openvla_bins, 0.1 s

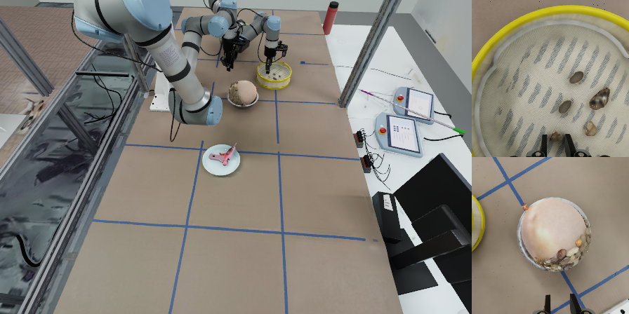R -31 -484 1306, 0 58 81, -56 67 -48, 27. L 208 -558 1560, 0 58 81, -24 79 -56, 25. Camera 995, 0 -58 -82

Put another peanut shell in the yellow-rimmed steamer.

128 128 128 128 128 128 80 128 126 126 128 128 128 74
